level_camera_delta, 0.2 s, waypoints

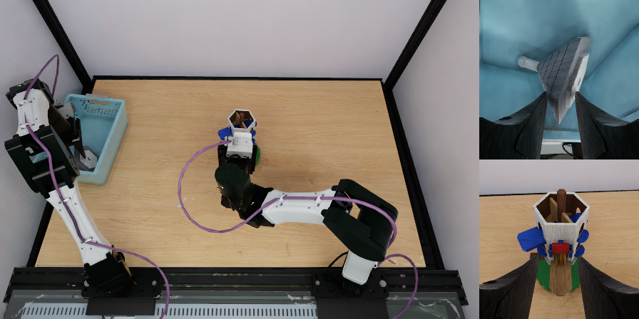R 3 765 484, 7 5 100, 100 2 -7, 44. L -493 885 521, 10 100 0, 95 -9 30, 31. Camera 963, 1 87 50, 100 -1 0

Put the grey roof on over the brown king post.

R500500500500500500501 L502481502504500501469
